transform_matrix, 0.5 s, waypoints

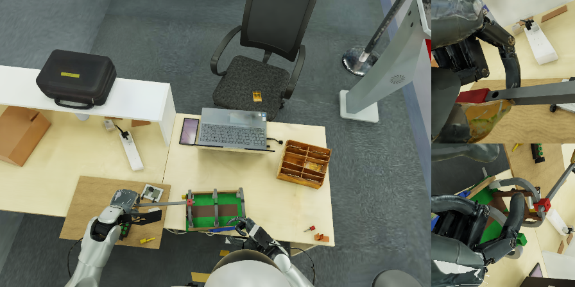R 276 -9 233, -11 99 -1, 99 11 7, 35, tips 26 107 127, 18 148 136, 2 107 74, -19 110 78, -39 109 74. L 370 359 163, 0 0 -100, -99 -10 0, 10, tips 56 -119 110, 55 -137 127, 28 -105 68, 7 -114 72, -12 -119 68. Camera 74 43 1320, 46 1 -89, 5 -100 1
right matrix: -0.073 0.991 -0.114 0.276 0.004 0.115 0.993 -0.009 0.997 0.072 -0.013 0.233; gripper: 0.035; thumb: 0.026 0.107 0.127; index: 0.018 0.148 0.136; middle: 0.002 0.107 0.074; ring: -0.019 0.110 0.078; little: -0.039 0.109 0.074
left matrix: 0.103 -0.995 -0.003 0.370 -0.995 -0.103 0.002 0.359 -0.003 0.003 -1.000 0.163; gripper: 0.010; thumb: 0.056 -0.119 0.110; index: 0.055 -0.137 0.127; middle: 0.028 -0.105 0.068; ring: 0.007 -0.114 0.072; little: -0.012 -0.119 0.068

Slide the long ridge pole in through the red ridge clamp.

right matrix: -0.074 0.991 -0.115 0.276 0.003 0.116 0.993 -0.009 0.997 0.073 -0.012 0.233; gripper: 0.040; index: 0.018 0.147 0.136
left matrix: 0.102 -0.995 -0.002 0.371 -0.995 -0.102 0.003 0.347 -0.003 0.002 -1.000 0.163; gripper: 0.000; thumb: 0.056 -0.118 0.110
